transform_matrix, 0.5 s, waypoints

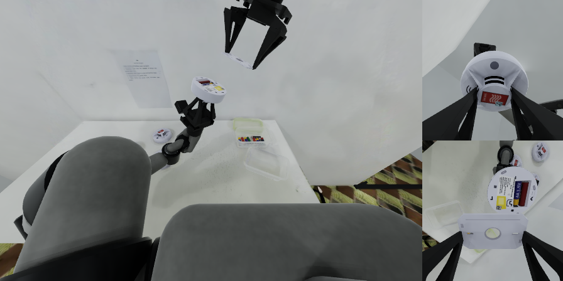R 414 -12 415, -1 33 -94, 63 73 25, 77. L 412 77 311, 2 -35 94, -69 67 26, 43. Base. Camera 64 58 494, 70 1 -72, 0 -100 -1
right matrix: -0.775 0.631 -0.011 0.414 0.594 0.735 0.327 -0.012 0.215 0.247 -0.945 0.415; gripper: 0.077
left matrix: 0.719 -0.694 0.016 0.412 0.655 0.670 -0.350 0.077 0.232 0.262 0.937 0.311; gripper: 0.043
base: 0.000 0.000 0.000

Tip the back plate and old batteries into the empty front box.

right matrix: -0.781 0.625 0.000 0.430 0.588 0.735 0.338 -0.135 0.211 0.264 -0.941 0.394; gripper: 0.068
left matrix: 0.874 -0.485 -0.004 0.405 0.393 0.714 -0.579 0.028 0.284 0.505 0.815 0.267; gripper: 0.000
